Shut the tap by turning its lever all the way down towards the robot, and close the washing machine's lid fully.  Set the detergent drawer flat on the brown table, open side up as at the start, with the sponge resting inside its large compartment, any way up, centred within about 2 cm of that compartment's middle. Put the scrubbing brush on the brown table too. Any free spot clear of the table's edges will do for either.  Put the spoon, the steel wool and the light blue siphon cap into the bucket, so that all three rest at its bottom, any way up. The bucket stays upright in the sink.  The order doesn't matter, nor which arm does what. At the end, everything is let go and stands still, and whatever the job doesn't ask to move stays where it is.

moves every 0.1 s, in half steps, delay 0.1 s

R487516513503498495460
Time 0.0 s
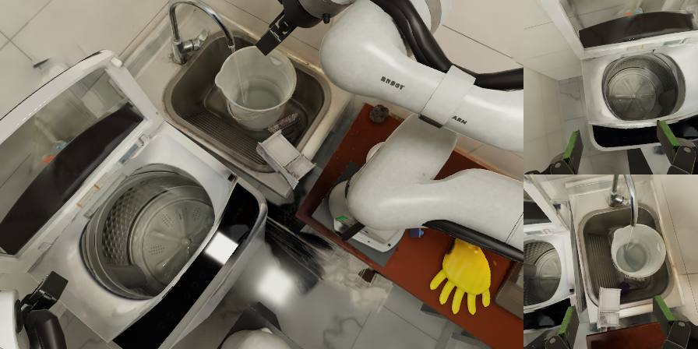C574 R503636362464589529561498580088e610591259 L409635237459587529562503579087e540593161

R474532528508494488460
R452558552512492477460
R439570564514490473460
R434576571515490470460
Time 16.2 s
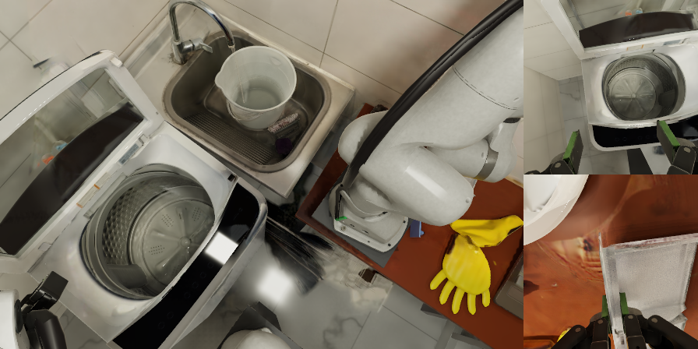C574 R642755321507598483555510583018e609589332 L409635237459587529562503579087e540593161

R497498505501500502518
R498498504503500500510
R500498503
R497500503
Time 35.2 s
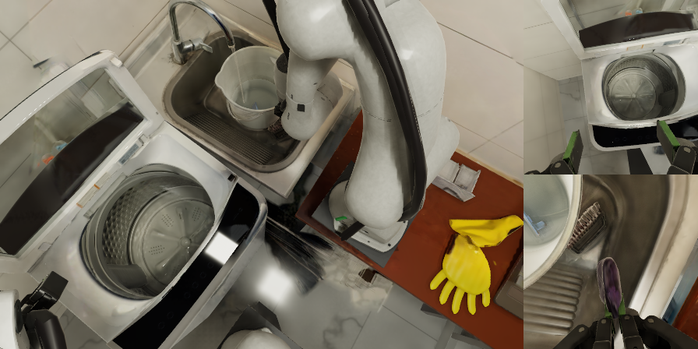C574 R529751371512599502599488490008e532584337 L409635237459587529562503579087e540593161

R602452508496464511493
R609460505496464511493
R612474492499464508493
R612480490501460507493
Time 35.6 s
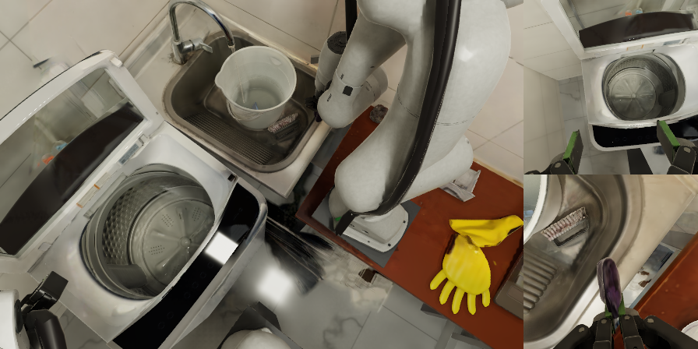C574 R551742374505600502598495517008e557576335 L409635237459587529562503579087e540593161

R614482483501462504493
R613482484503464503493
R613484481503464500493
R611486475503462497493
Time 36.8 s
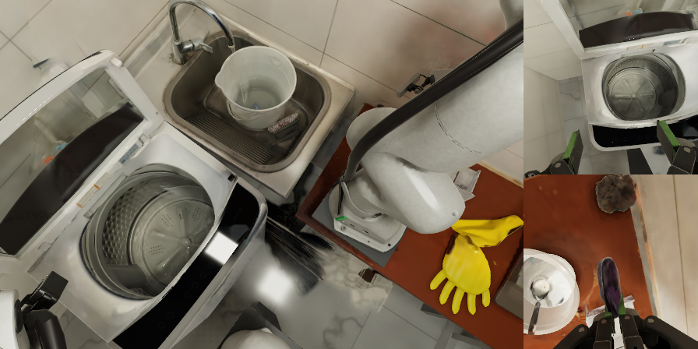C574 R622733353507600504566492575008e589571312 L409635237459587529562503579087e540593161

R584500432497492503493
R575508437496492508493
R557522449498492517493
R549528456502494522493
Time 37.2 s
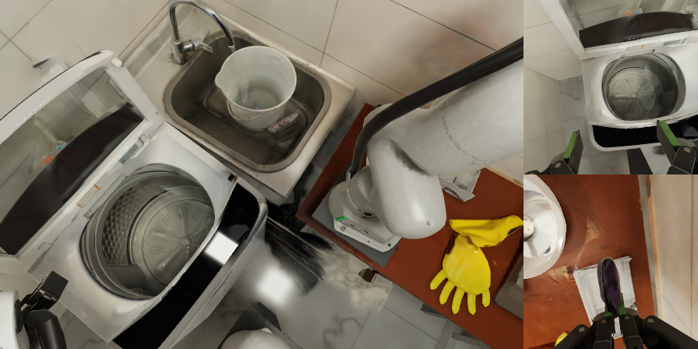C574 R639734338503600502562497578008e595572304 L409635237459587529562503579087e540593161

R529536469503496526493
R520538474503498529493
R511536481503498529493
R509532485504498525493e546532494
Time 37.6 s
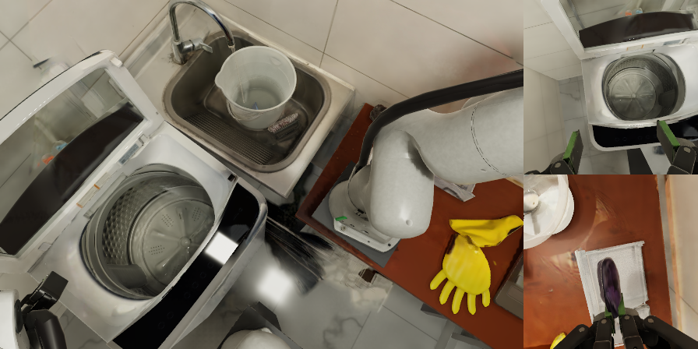C574 R645741331484599503560507580008e608578297 L409635237459587529562503579087e540593161

R507528487502498519493e535526508
R505522493501498517493
R504518492501500514493
R506516485502500512493
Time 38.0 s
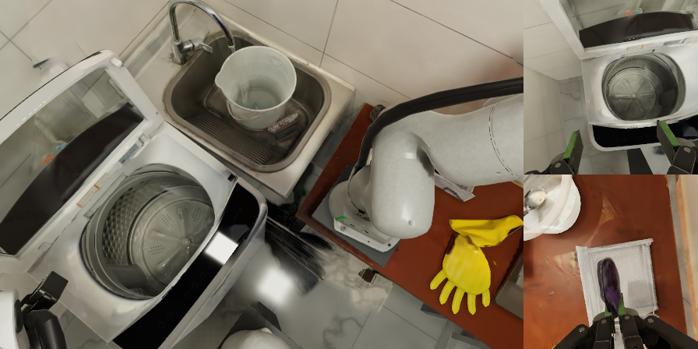C574 R647747329470595505558514581008e616584296 L409635237459587529562503579087e540593161

R502512490502500509493e514512517
R500510497499498508493e510508528
R501504502
hold
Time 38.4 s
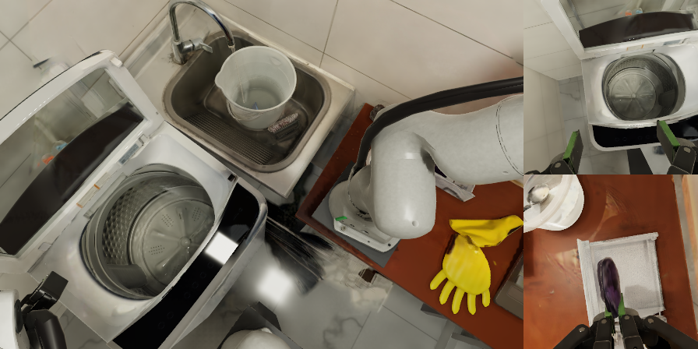C574 R647750327464593506556516581008e619587297 L409635237459587529562503579087e540593161

R502504496502502499521
R503508503503500497521
R503516510505502496532
R504518512506504495524
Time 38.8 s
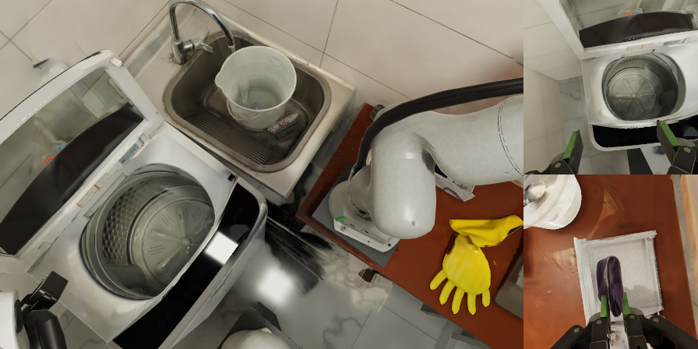C574 R648751327465593507557515581021e620588297 L409635237459587529562503579087e540593161

R507518512506504495527e510512510
R507516512507502497519e510510512
R506512513506500495524
R506508511505502496515
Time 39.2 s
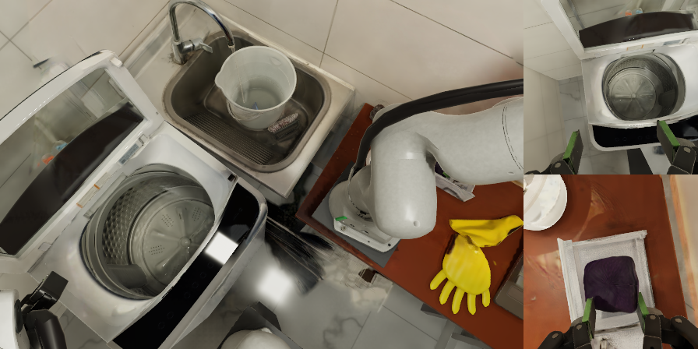C574 R650754330468594512559509580051e622590297 L409635237459587529562503579087e540593161

R501502502503502497513
R500500503503500500507
hold
Re497498512
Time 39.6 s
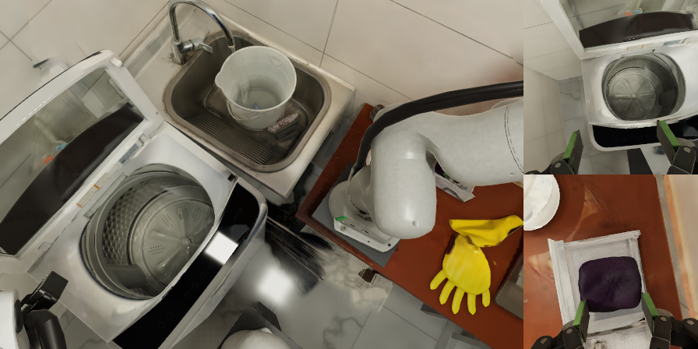C574 R650755331470594515560507580066e623591297 L409635237459587529562503579087e540593161

Re497498512
hold
hold
R499498496
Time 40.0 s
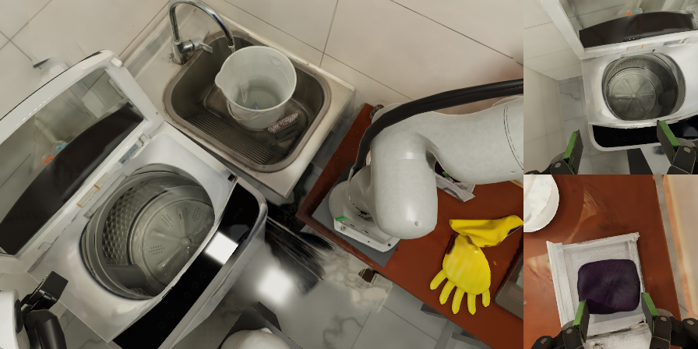C574 R650755331470594515560507580066e623591298 L409635237459587529562503579087e540593161

hold
hold
hold
hold
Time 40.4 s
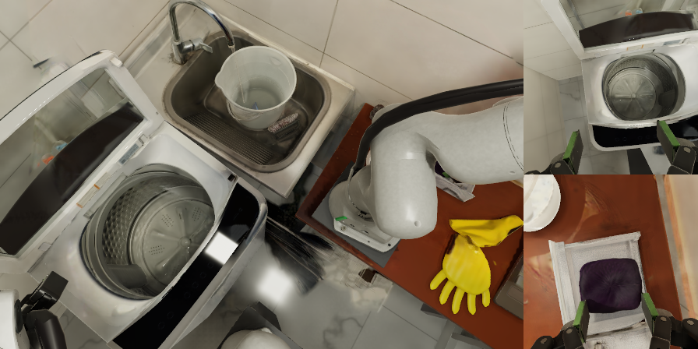C574 R650755331470594515560507580066e622590298 L409635237459587529562503579087e540593161

hold
R498474504497500497500
R496446508497500493500
R488440510497496490500
R480458511499492493500
R468480515501482489523
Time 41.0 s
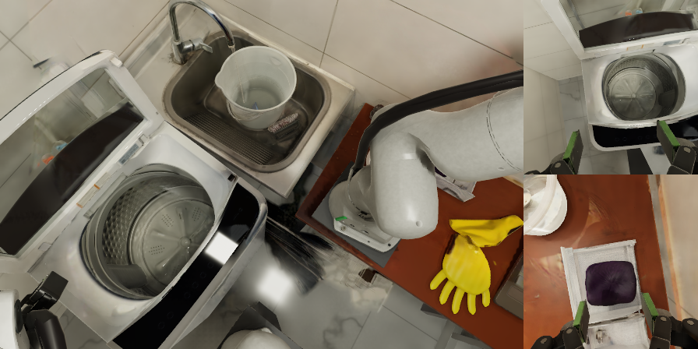C574 R649746332474596512558505581066e614582300 L409635237459587529562503579087e540593161

R461480521502470483523
R431486529501452479521
R415496538501438476512
R409506547501432476500
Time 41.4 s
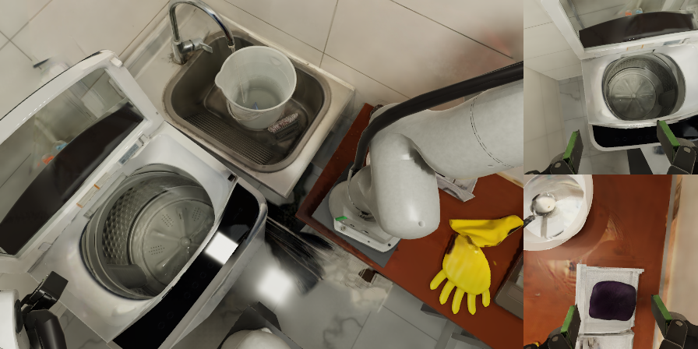C574 R638742338483598507532498595086e606577305 L409635237459587529562503579087e540593161

R412506553500432477500
R423502567501436482500
R429500578504440486500
R433506582506444488500
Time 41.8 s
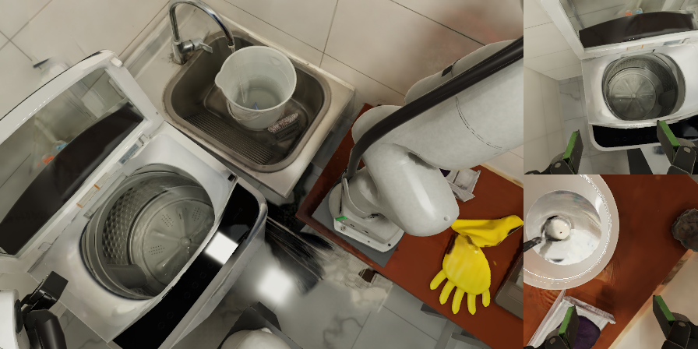C574 R619743351495600503481496598088e598576318 L409635237459587529562503579087e540593161

R434512581506448488500
R427530582506454488500
R430540576506458488500
R448544560506468488500
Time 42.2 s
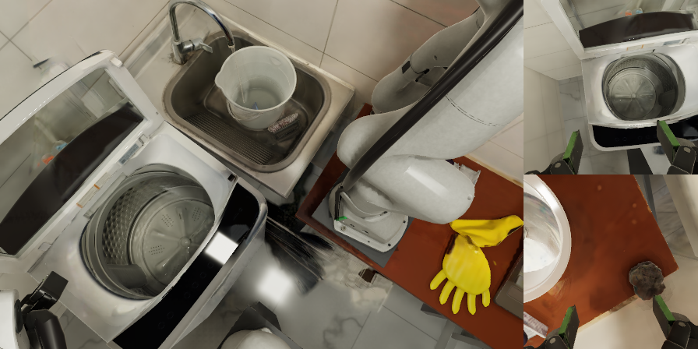C574 R603746369501600507445495584088e589580334 L409635237459587529562503579087e540593161

R456540551504476489500
R480520526502486493500
R498506507
R510498497
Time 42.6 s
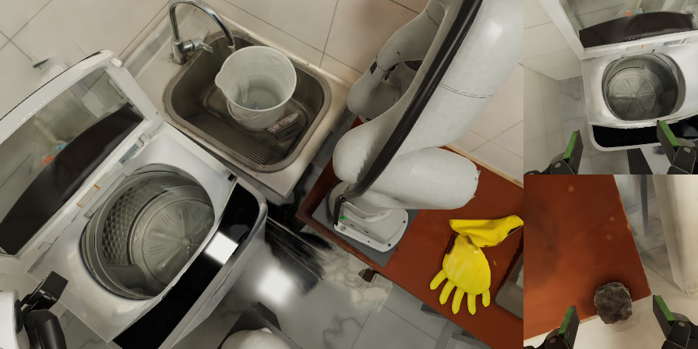C574 R595752377506599510433497574088e581587349 L409635237459587529562503579087e540593161

R503500497
R496500501
hold
hold
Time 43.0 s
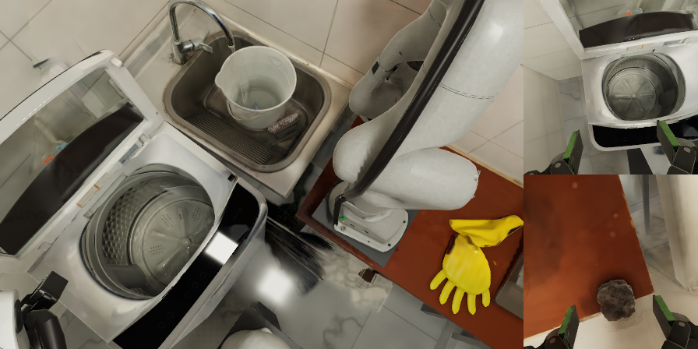C574 R596752377506599510433497574088e581587348 L409635237459587529562503579087e540593161

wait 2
R499512506500510497500
R499522508502520493500
R501534514504520492500
R504534515502516493500
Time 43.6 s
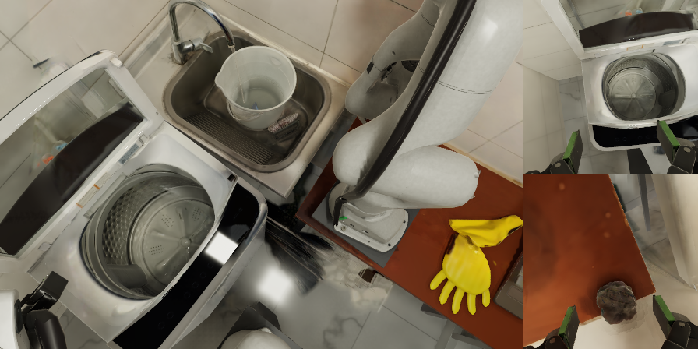C574 R596755378509599510440497580088e579590352 L409635237459587529562503579087e540593161

R512524511502512496500
R513516510500506497500
R508512507
R511514507
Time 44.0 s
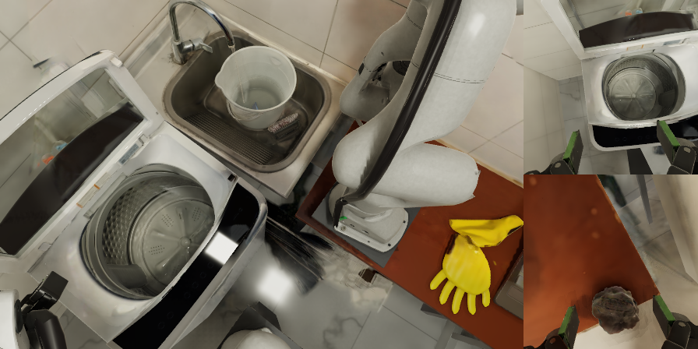C574 R597760380512599510446498584088e577595357 L409635237459587529562503579087e540593161

R511514507
R512512506
R511512507
R509510505500500497500e496514511
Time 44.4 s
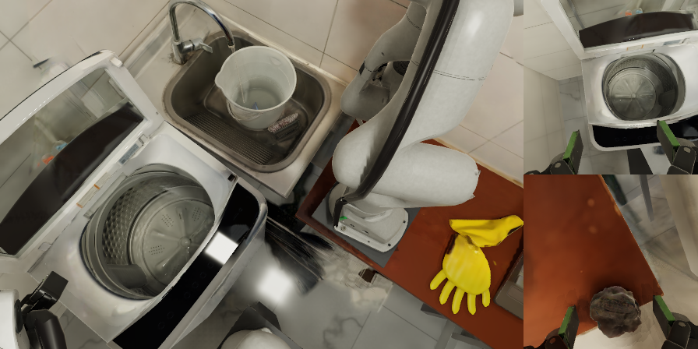C574 R599762381513599510446498584088e578598359 L409635237459587529562503579087e540593161

R504508502e492510509
hold
R500500500500500500460
R503498500500500500460
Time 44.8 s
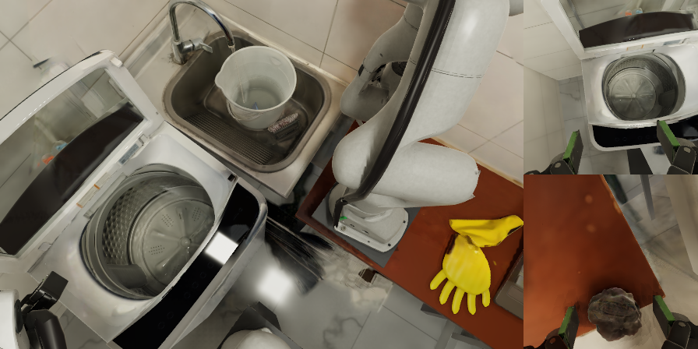C574 R599763381514599510446499584087e578599360 L409635237459587529562503579087e540593161

R503498500500500500460
R500498500500500500460
R500500500500500500460
R500500500500500500460
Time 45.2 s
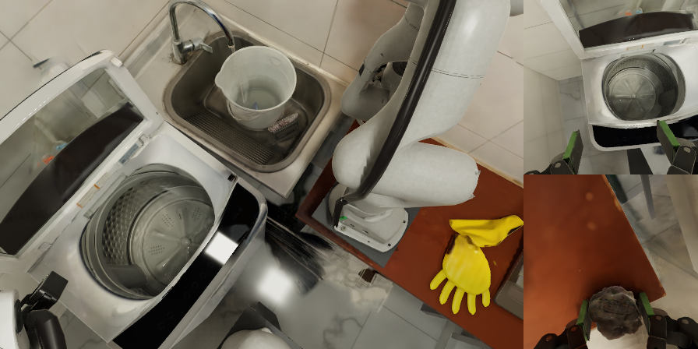C574 R600763381514599510446499584055e578599360 L409635237459587529562503579087e540593161

R498500501500498500460
R500500500500500500460
R500500500500500500460
hold
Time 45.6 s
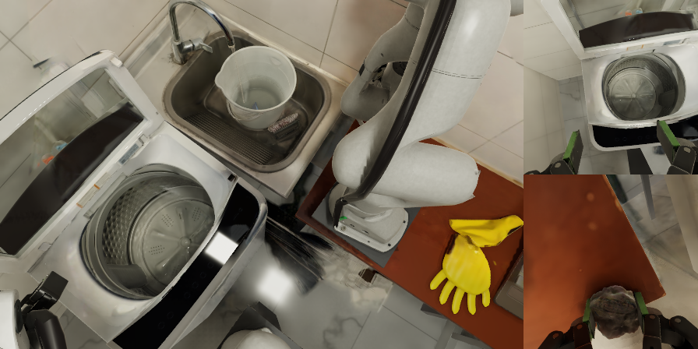C574 R600763381514599510446499584050e578598360 L409635237459587529562503579087e540593161

R486474501
R468448502
R451434503
R447444504498500501490
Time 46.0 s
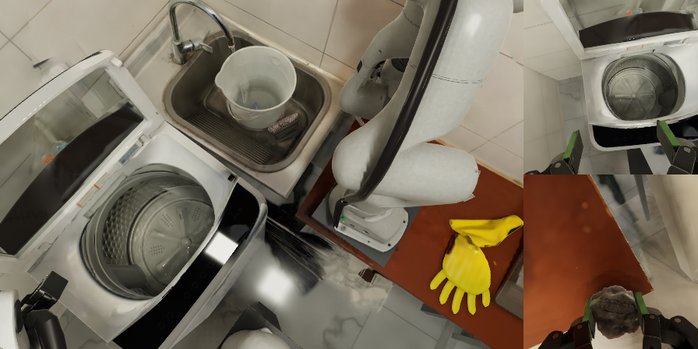C574 R596756382513599511445498584049e574593356 L409635237459587529562503579087e540593161

R427466518497496505490
R407474528496496508490
R388484539498496510490
R383492540498494510490
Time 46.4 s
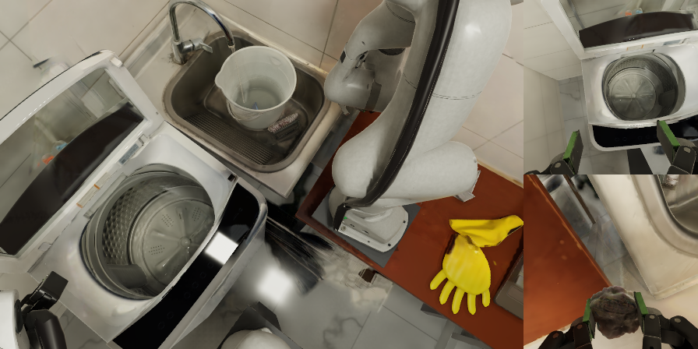C574 R578749387509599509443497582049e563585348 L409635237459587529562503579087e540593161

R386494543496494508490
R389488543496494508490
R384478544498494507490
R389474540498494507490
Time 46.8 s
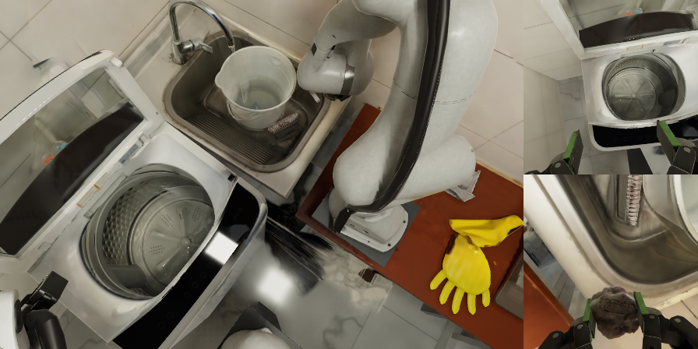C574 R553747396502600508439495579049e553583346 L409635237459587529562503579087e540593161

R392474541498496507490e475494484
R390476542498496507490e481498492
R393496542496496508490
R390514545496496508490
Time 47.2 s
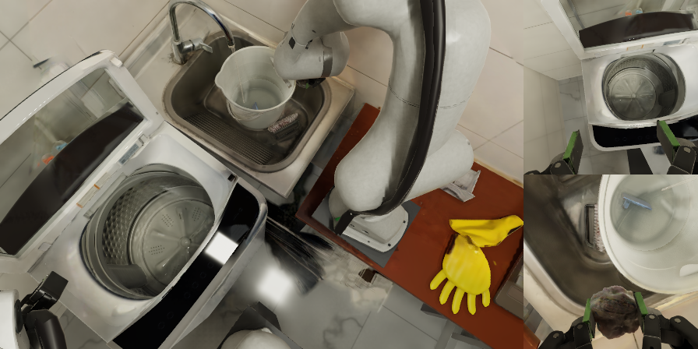C574 R530742404496600507436493576049e547583344 L409635237459587529562503579087e540593161

R395544545495496507490
R409560543497498505490
R429582539495500504490
R441594535495500504490
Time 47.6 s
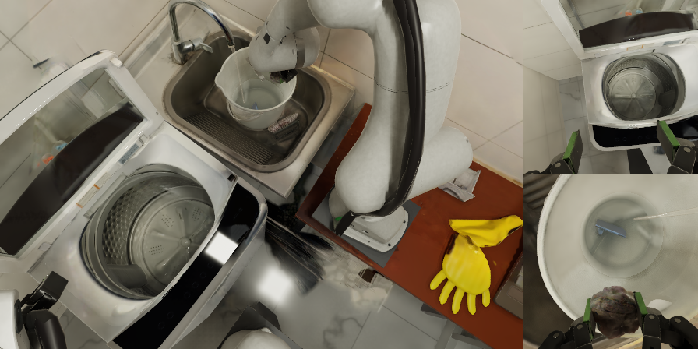C574 R509751413492600503434492575049e540594352 L409635237459587529562503579087e540593161

R460612530496500501490
R468616528497500500490
R482622522497500497490
R488622520497500497490
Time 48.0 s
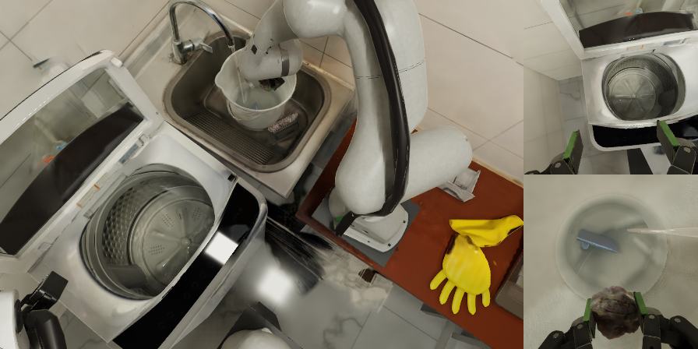C574 R501775418491600500434494575049e533615364 L409635237459587529562503579087e540593161

R495614519497500497490
R497608518497500497490
R497584515
R494564512499500496490
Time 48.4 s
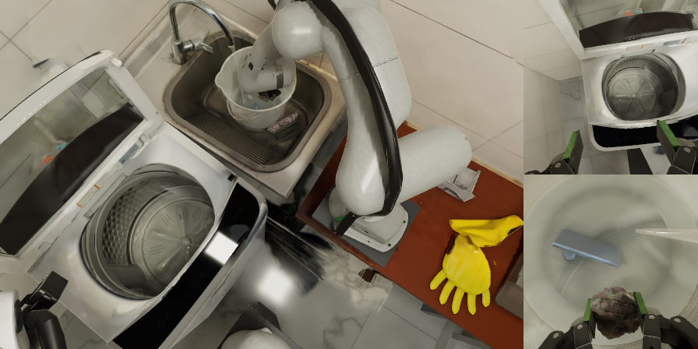C574 R501798420493600498434497575049e530636369 L409635237459587529562503579087e540593161

R498540510
R498530507e503534503
R498516504500500500526e509518505
R501504502498500501526
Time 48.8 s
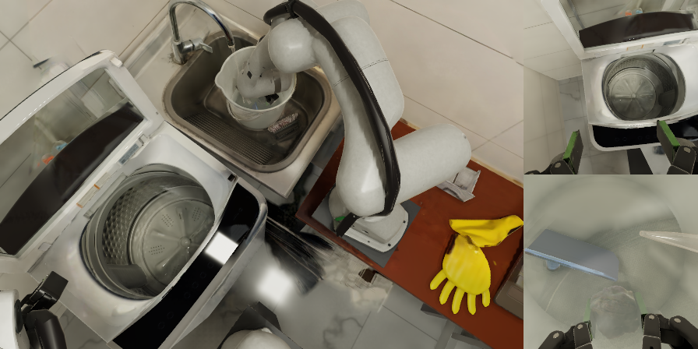C574 R500807422495600497434499575049e528646369 L409635237459587529562503579087e540593161

R500496503500500500526
R497498500500500500520
R499500498500500500512
hold
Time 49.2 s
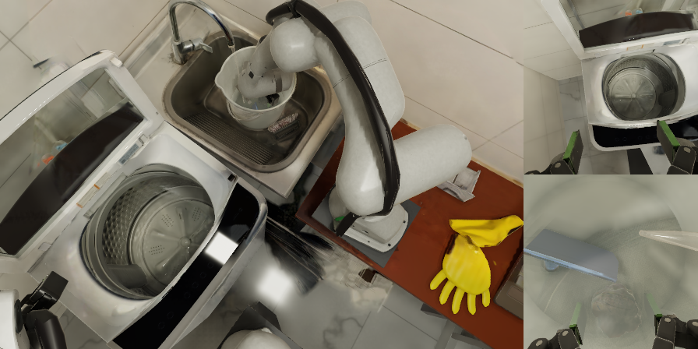C574 R500807422495600497434499575073e529646370 L409635237459587529562503579087e540593161

hold
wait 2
R500464500
R502430499
R505388493498502501460
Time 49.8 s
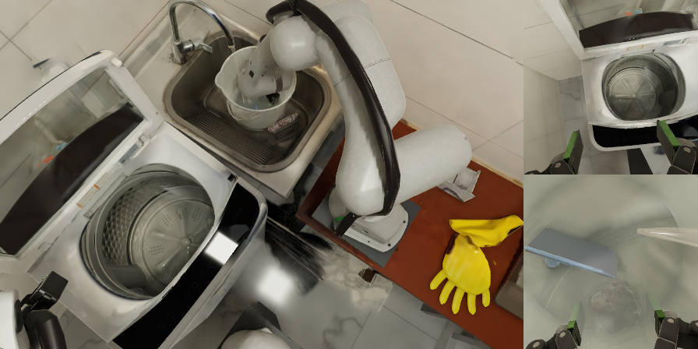C574 R500803422495600497434499575075e530642369 L409635237459587529562503579087e540593161

R509374485496502501460
R518376468494504499460
R523380456492506496460
R528388442491510495463
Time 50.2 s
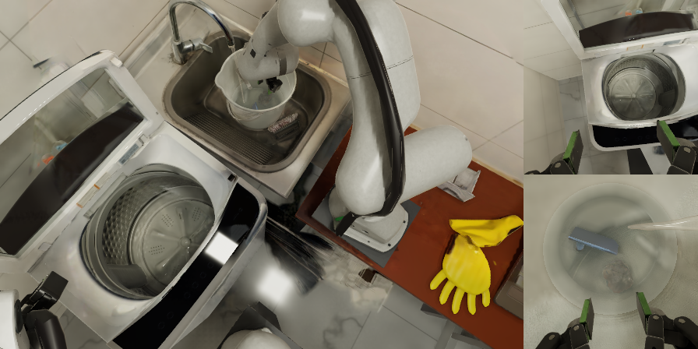C574 R502778419495600495435501576050e532618365 L409635237459587529562503579087e540593161

R531390439489510493472
R529394431491512489481
R528398426496514485490e509402421
R514406415504516476500e487410403
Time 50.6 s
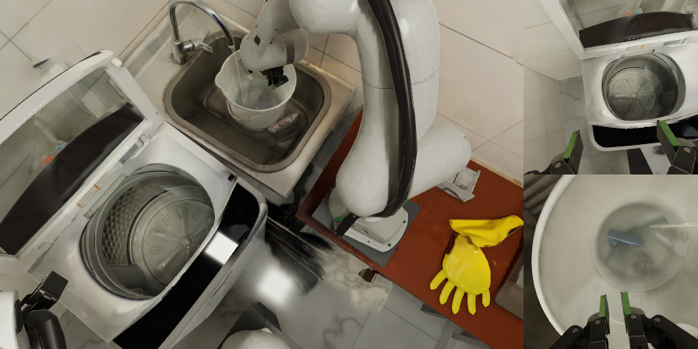C574 R508755406500599489442509581018e535597352 L409635237459587529562503579087e540593161

R507412410509518470500
R498438412515518468500
R498460417520518471500
R512492429527518476500
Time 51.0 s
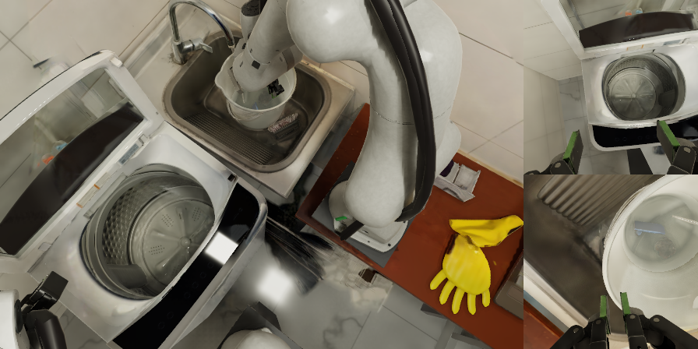C574 R508740388519598495456513589018e531582332 L409635237459587529562503579087e540593161

R512504434530516483500
R514524440530516489500
R514536448531518493500
R518564462532522498500
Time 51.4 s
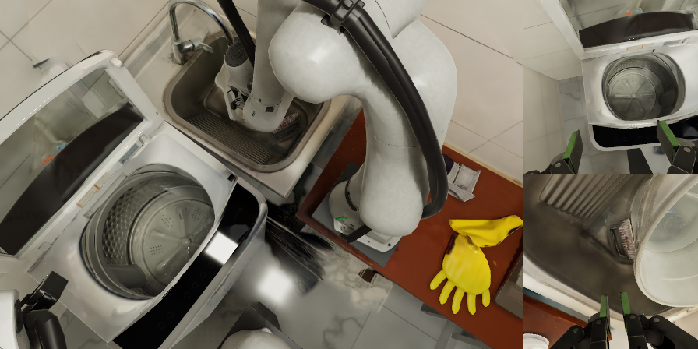C574 R510742373530595511469499595018e522582320 L409635237459587529562503579087e540593161

R518584468532526502500
R520606487527530509500
R519616498524534511500
R518622513518530513500
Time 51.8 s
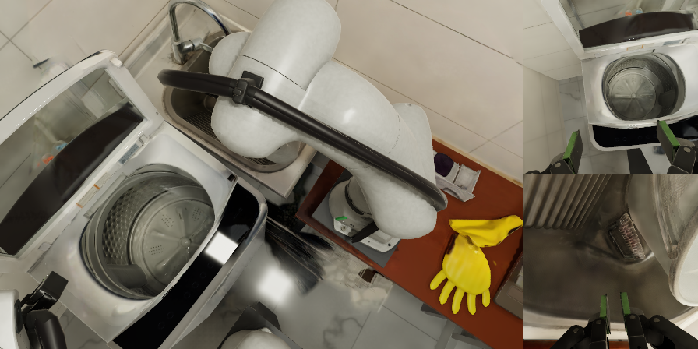C574 R515760367531592524490478597018e500599311 L409635237459587529562503579087e540593161

R514624514516524513500
R513610523512506508500
R513596528507490502500
R506564533502474493500
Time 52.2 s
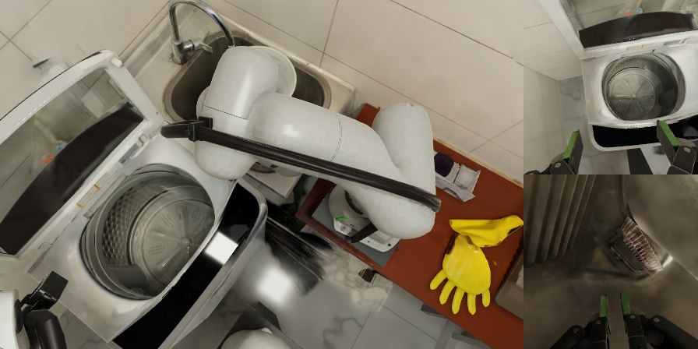C574 R519784370527591530501468595018e486628313 L409635237459587529562503579087e540593161

R505544532500464487500
R503526536498450481500
R506522539494440477500
R506520536494446477500
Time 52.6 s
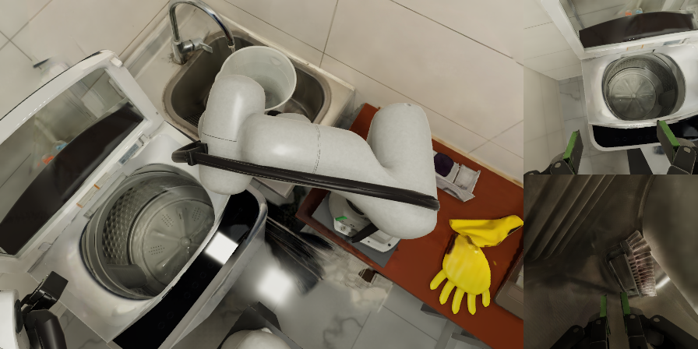C574 R520793377527589537468472590018e483644310 L409635237459587529562503579087e540593161

R503516533495456481500
R501508517498478488500
R499502506
hold
